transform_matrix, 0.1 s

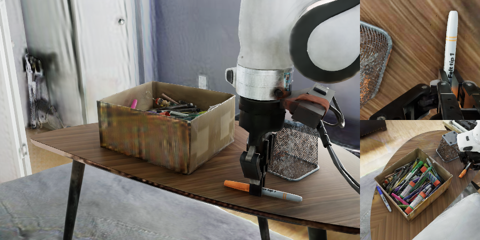R 443 154 13, 0 0 -100, -14 99 0, 11. Camera 179 780 381, 53 -78 -35, -83 -56 0
matrix: -0.990 -0.139 -0.001 0.443 -0.139 0.990 -0.003 0.154 0.001 -0.003 -1.000 0.013; gripper: 0.011

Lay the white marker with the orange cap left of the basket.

matrix: -0.990 -0.139 -0.001 0.442 -0.139 0.990 -0.003 0.154 0.002 -0.003 -1.000 0.013; gripper: 0.003
